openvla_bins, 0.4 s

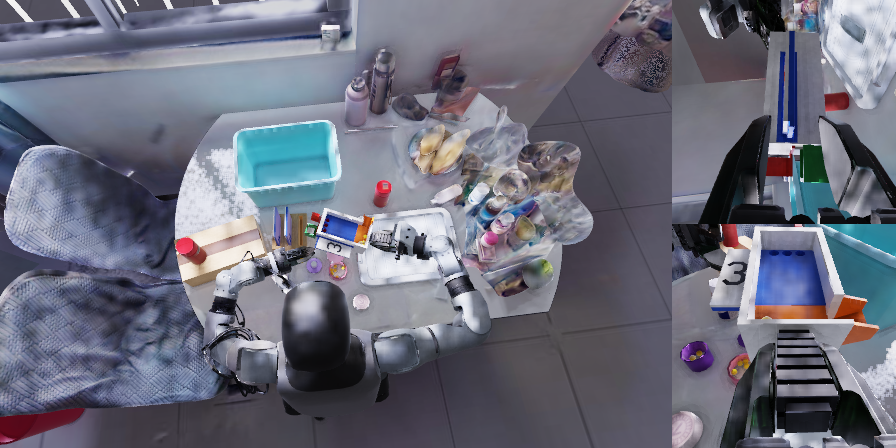R 104 40 948, -91 -12 39, 27 -89 37, 22. L -65 73 931, 93 -29 24, -13 34 93, 32. Camera 1068, -1 -37 -93

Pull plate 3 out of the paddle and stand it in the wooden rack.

128 128 128 128 128 128 0 129 128 129 128 128 128 98
